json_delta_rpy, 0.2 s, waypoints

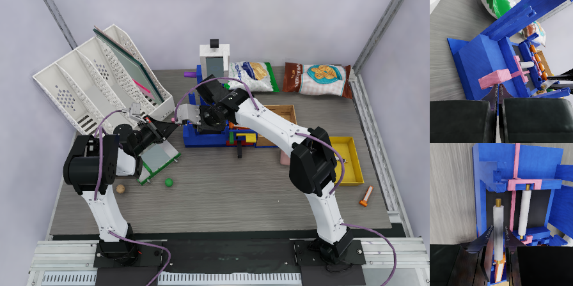R 394 50 136, 28 43 -86, 94 3 33, 11. L 418 180 105, 79 -61 -8, -34 -55 76, 0. Camera -140 21 964, 49 2 -87, -1 -100 -2

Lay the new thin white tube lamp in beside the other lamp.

{"right": {"position": {"x": 9.5, "y": 7.6, "z": -1.3}, "rotation": {"roll": 2.0, "pitch": -0.9, "yaw": -1.0}, "grip": 0.00}, "left": {"position": {"x": 0.0, "y": 0.1, "z": 0.0}}}
